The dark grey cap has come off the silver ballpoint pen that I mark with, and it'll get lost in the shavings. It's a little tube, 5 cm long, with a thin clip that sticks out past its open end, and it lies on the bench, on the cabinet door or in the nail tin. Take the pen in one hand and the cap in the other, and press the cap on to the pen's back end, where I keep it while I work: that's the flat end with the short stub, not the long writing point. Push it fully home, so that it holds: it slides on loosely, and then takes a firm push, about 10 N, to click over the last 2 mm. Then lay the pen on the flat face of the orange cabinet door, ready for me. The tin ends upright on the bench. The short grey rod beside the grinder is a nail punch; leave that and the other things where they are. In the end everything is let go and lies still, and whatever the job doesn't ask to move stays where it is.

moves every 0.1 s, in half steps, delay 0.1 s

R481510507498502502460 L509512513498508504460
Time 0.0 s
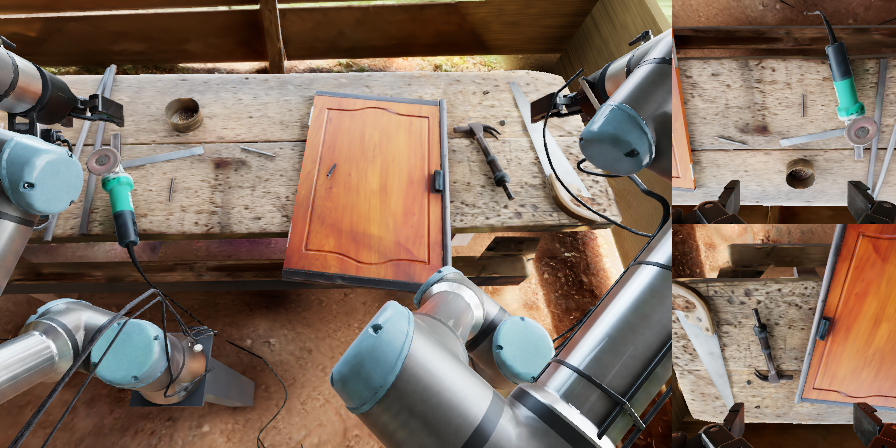C562 R606636378500588548400502497088 L396637373501588547400501498088

R463520515496504502460 L516522525495516508460
R421542532490508505460 L536548555491534517460
R388562545485512507490 L552570580486548523490
R355580557481516509464 L566590601482562529468
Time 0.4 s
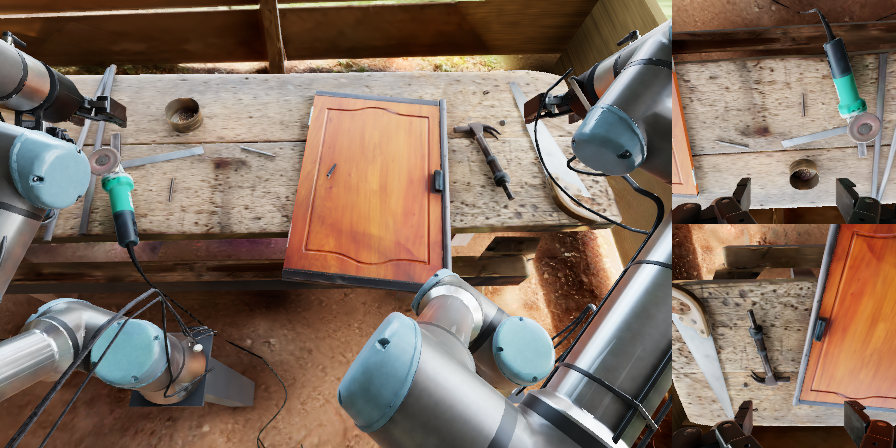C562 R601639380500589546400501498068 L398640376501589545400498505065

R332592565479520508479 L575602616479572532483
R318598570477522508493 L581610625477580532493
R310602573477522508492 L584612631477584532493
R306604573477522506500 L586614633478586530500
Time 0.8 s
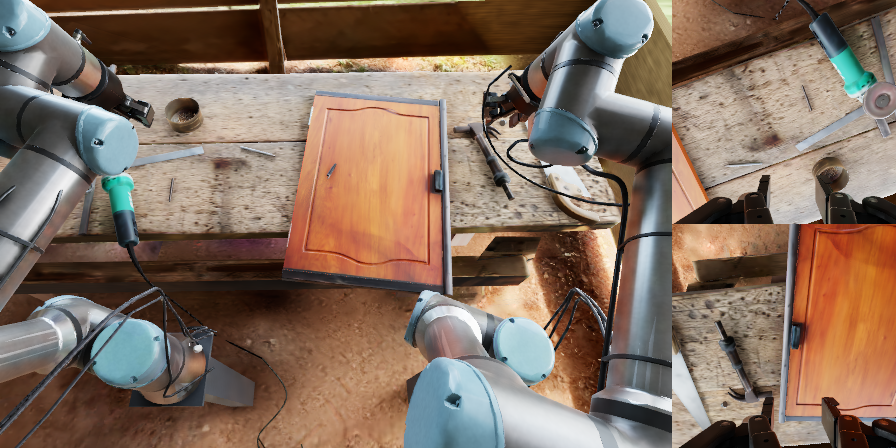C562 R583649387500592538400497506041 L406651389500593537407487533040

R306604575477522506500 L588616635478588528500
R304604575477524506500 L588616635478588526500
R304604575475524506500 L588618635478588524500
R304604575475524506500 L588618635478590522500
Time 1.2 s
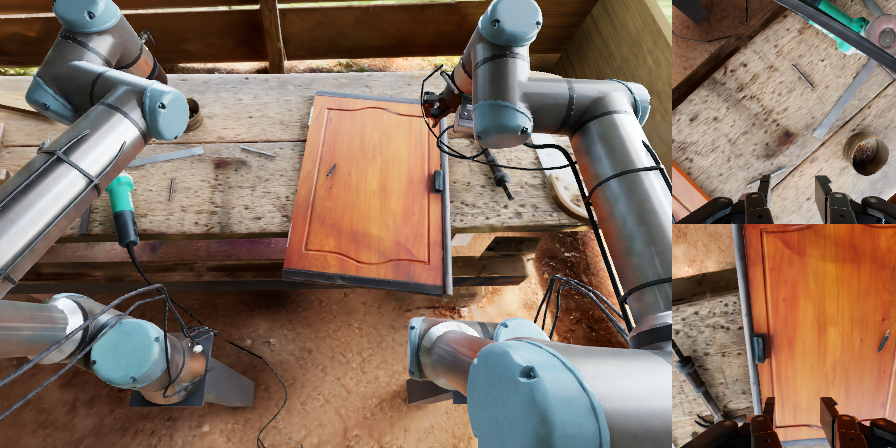C562 R560662396500596529401495516040 L416665405501596528427481565040

R304604575476524504500 L588618635478590520500
R304606575476524504500 L586622633477590518500
R306608575476524504500 L584626629477590516500
R316622570476524502500 L575640614477592514500
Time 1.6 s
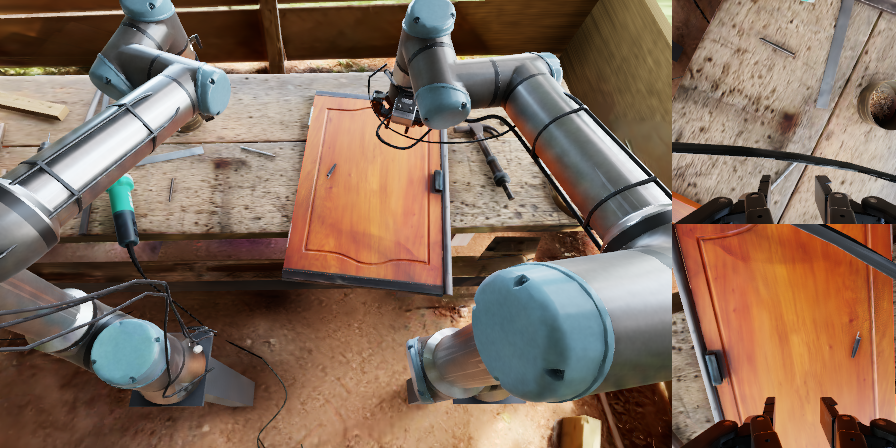C562 R537674406500598519404495527040 L427679421500598518458484589040

R326636565476524502500 L568654602477592512500
R349660554476524502500 L556668583477592508500
R370680546476524502500 L547678568477592506500
R393686538480520500500 L538676555480578504500
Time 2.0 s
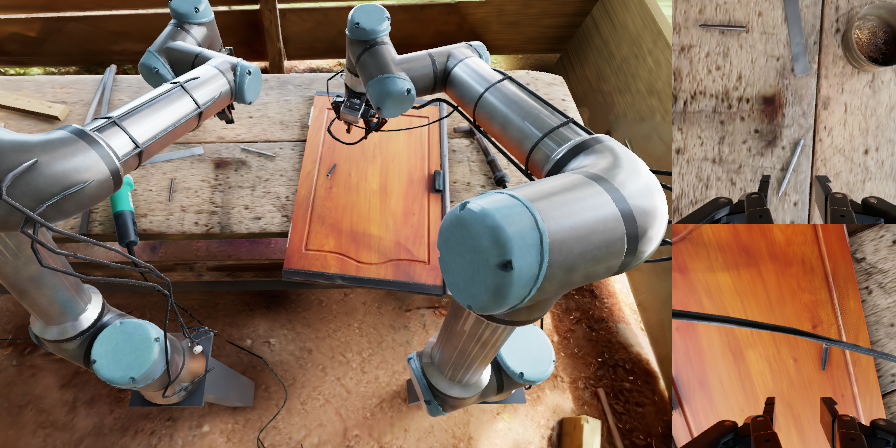C562 R516690414500600508407497537040 L435697434500600508495492600040

R409686533484518501500 L530670547484564503500
R432656525490512501500 L523640536490542501500
R446626518494508502500 L518614527494526500500
R465584511 L511576519496514500500
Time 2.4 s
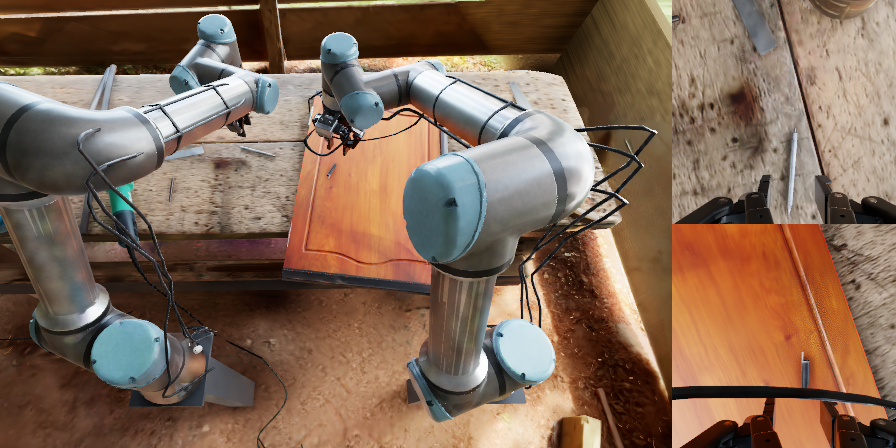C562 R505712418500600501410500544040 L439717440500600501523499597040

R477550508 L507546513498506500500
R488526505 L503524508
R492512503 L502512504
R496506502 L502506502
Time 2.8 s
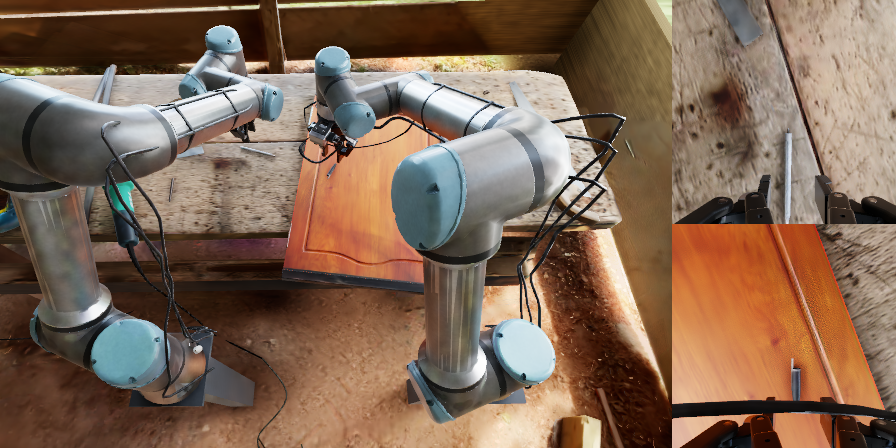C562 R502719419500600500411500545040 L440724441500600500527500596040

R496502502
hold
hold
hold
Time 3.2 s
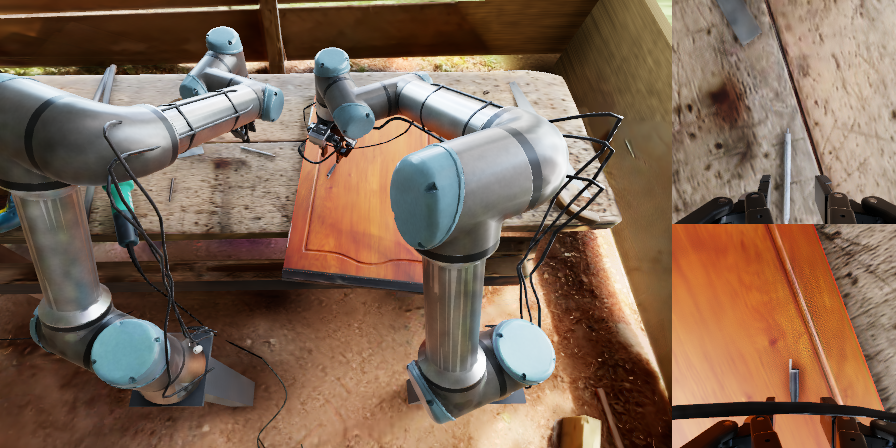C562 R502720419500600500411500545040 L440725442500600500527500596040

hold
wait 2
R500508500500500500486 L500508498500500500486
R500518500500500500486 L502520498500500500486
R500538498500500500486 L504540494500500500486
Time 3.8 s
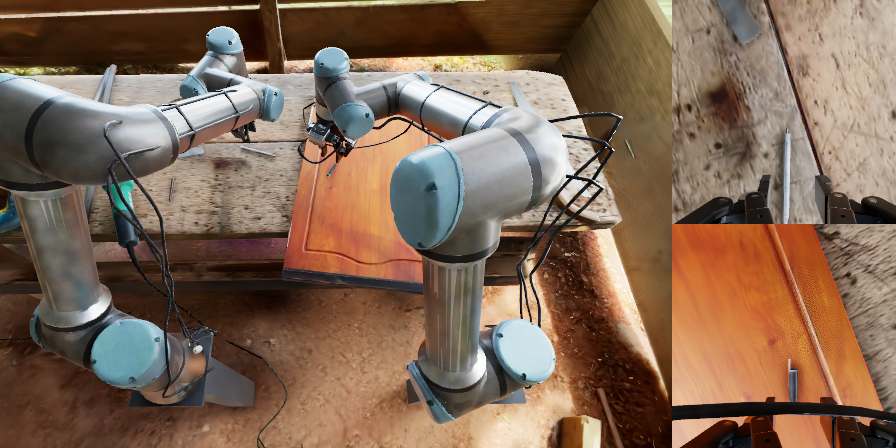C562 R501720419500600500411500545040 L440725442500600500527500596040

R500556496 L505560490
R500568496 L505570490
R500572496 L505576492
R502564496 L502568494
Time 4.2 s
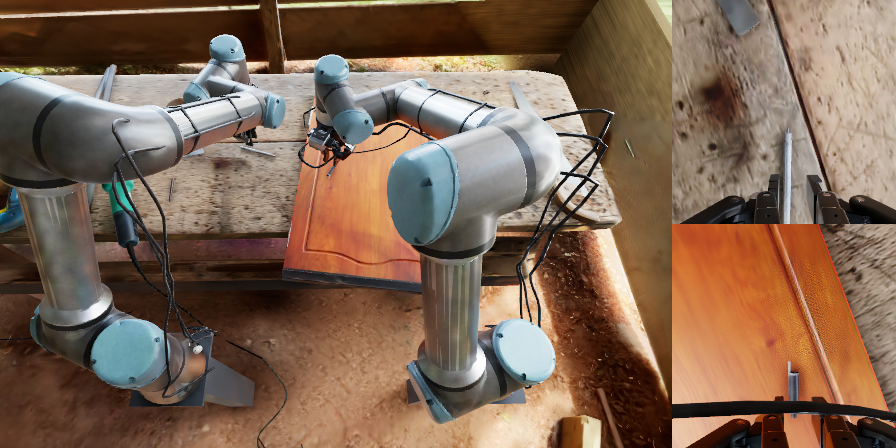C562 R501725419500600500411500545026 L441730441500600500527500596026

R502554496 L500556496
R502542498 L500544496
R502534498 L500534496
R500526498 L500526496
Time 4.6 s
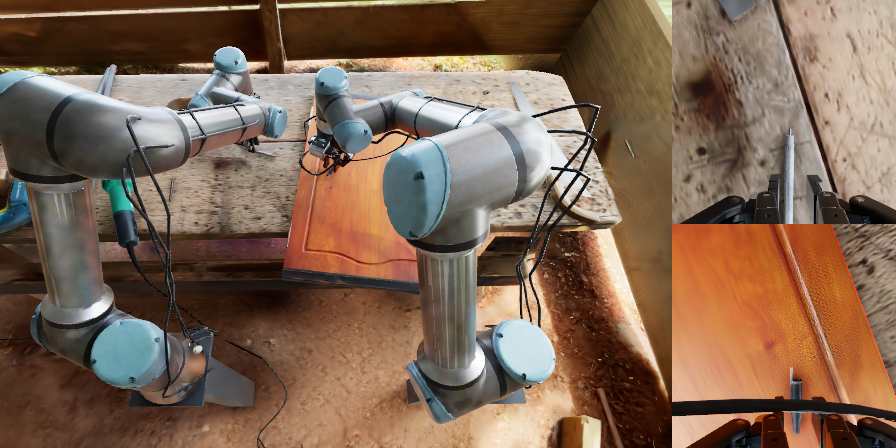C562 R501732419500600500411500545026 L441737441500600500527500596026

R500520498 L498520496
R500514498 L498514498
R502508498 L498510498
R502506498 L498506498
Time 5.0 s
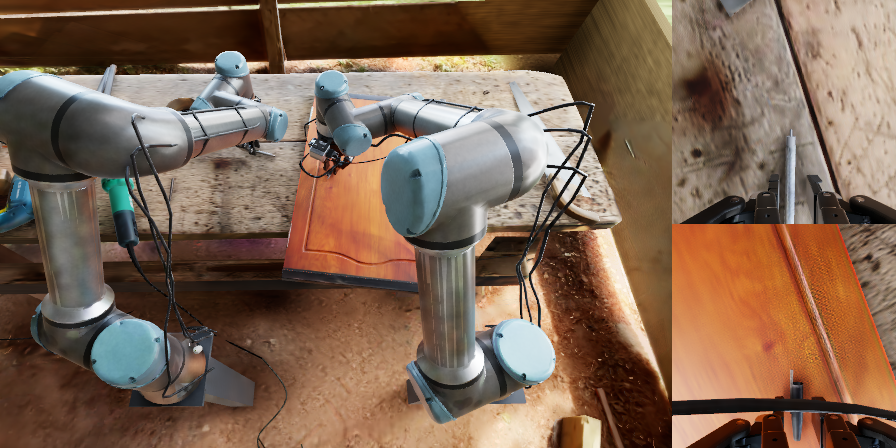C562 R501734419500600500411500545026 L441740441500600500527500596026

R502504498 L498504498
L498504498
hold
hold
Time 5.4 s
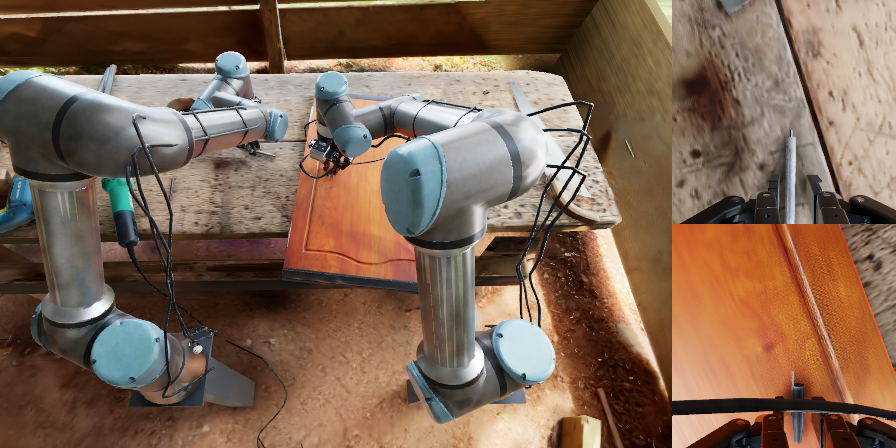C562 R501735419500600500411500545026 L441740441500600500527500596026

hold
hold
hold
R500500500500502500474 L500500500500502500474
R500500500500502500474 L500500500500502500474
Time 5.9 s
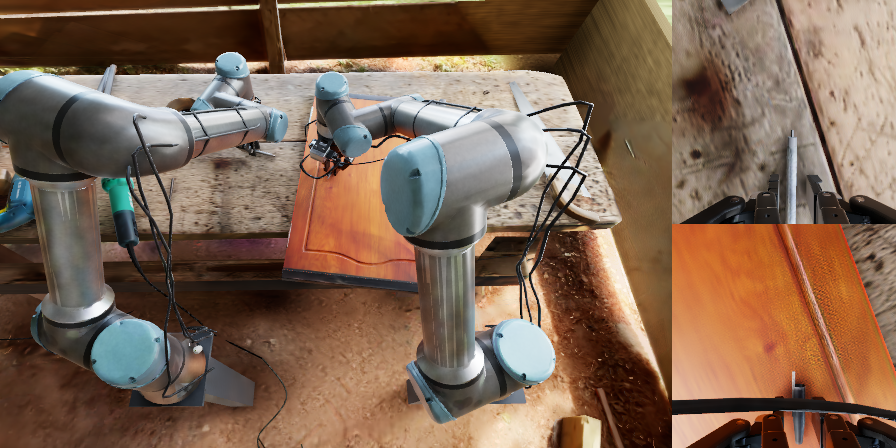C562 R501735419500600500411500545026 L441740441500600500527500596026

R500500500500502500474 L500500500500502500474
hold
R500500500500500500485 L500498498500500500489
R500500500500500500490 L500498498500500500493
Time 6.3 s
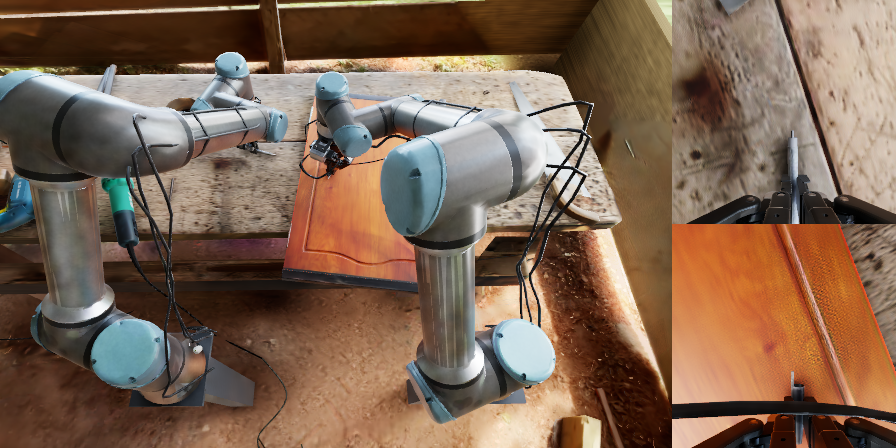C562 R501735419500600500411500546011 L441740441500600500528500596007

R500500500500500500490 L500498498500500500493
R500500500500500500490 L500498498500500500493
hold
R500484500 L500476500
R500468500 L500454500
R500432502503492514490 L510408497501520490493
R500398504504486528490 L520366498502542478493
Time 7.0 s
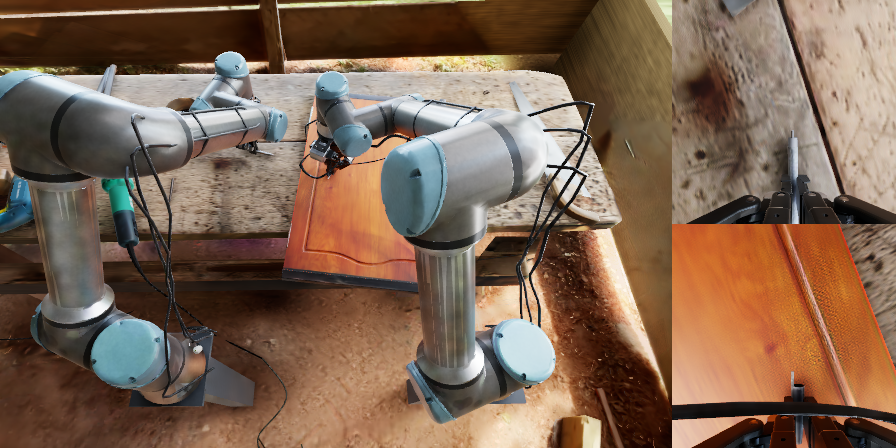C562 R502734418500600500411500546011 L441739440500600499528501596007

R518384521510474551490 L568366481505568464493
R539382537515464567490 L609376464508588454493
R565406563522458580490 L653408448512600447493
R588432581527456586490 L682434436518606443493
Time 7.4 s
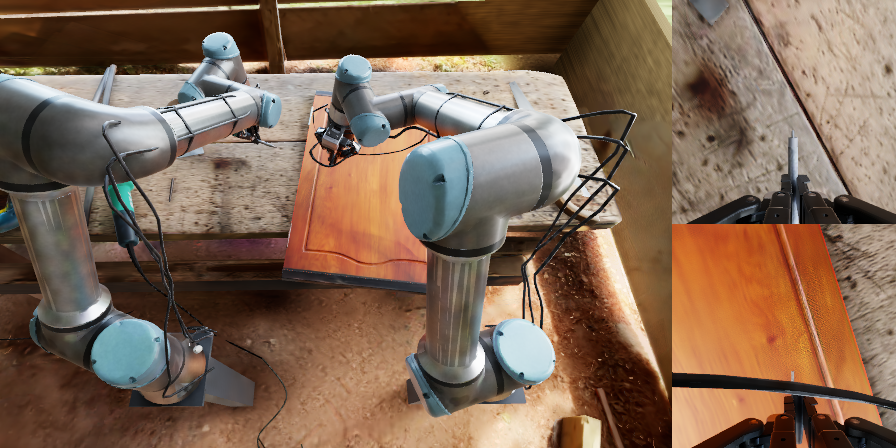C562 R503722421482598501409482537011 L447725438512599499550495586007

R597456590531458587490 L698456427525608440493
R601472592534462583490 L707466424531608438493
R586482577527472564490 L709472422539606437493
R571490562521480544490 L711474422545604437493
